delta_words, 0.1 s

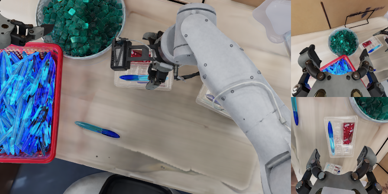R 10 838 217, -34 94 2, 5 0 100, 120. L -251 694 296, 43 59 68, 86 -3 -52, 121. Camera 926, 0 99 16, 100 0 0

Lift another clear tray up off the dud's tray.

R left 12 down 7 away 4 ccw 1 open 1
